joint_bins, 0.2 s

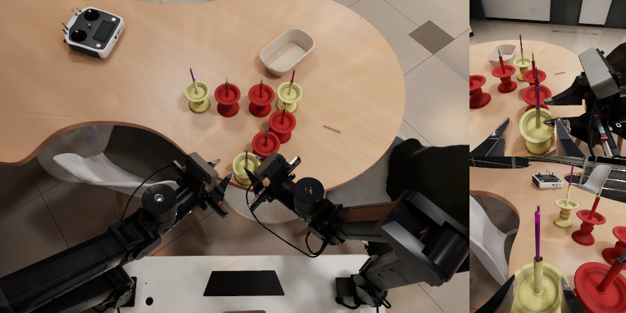R joints 45 90 19 60 2 -4, 286 -31 113, 70 67 -23, 70 -71 4, 39. L joints -50 58 21 27 -3 2, 247 44 190, 69 -70 -21, -71 -70 0, 40. Camera -43 12 902, 41 1 -91, -1 -100 -1

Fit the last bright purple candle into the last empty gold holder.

128 109 120 117 128 128 116 128 116 126 118 128 128 116
